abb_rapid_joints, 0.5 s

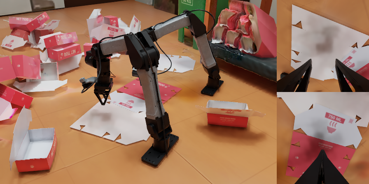R joints 43 114 94 -61 -12 -62, 282 -3 89, -3 25 -97, 96 26 3, 0. L joints -13 106 85 -70 -3 -40, 336 240 97, 1 6 -100, 45 -89 -5, 60. Camera -385 1084 736, 47 -74 -48, -85 -53 -1
T_ROB_R: MoveAbsJ [42.8,114.5,93.8,-60.8,-11.7,-61.8], vmax, fine, tool0;
T_ROB_R: g_MoveTo 0.0;
T_ROB_L: MoveAbsJ [-13.0,106.2,85.5,-69.7,-3.2,-39.9], vmax, fine, tool0;
T_ROB_L: g_MoveTo 60.0;

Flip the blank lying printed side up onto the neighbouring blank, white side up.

T_ROB_R: MoveAbsJ [34.6,125.1,109.9,-65.7,-9.6,-57.0], vmax, fine, tool0;
T_ROB_L: MoveAbsJ [-19.3,105.1,83.9,-68.0,-4.4,-31.9], vmax, fine, tool0;
T_ROB_L: g_MoveTo 60.3;
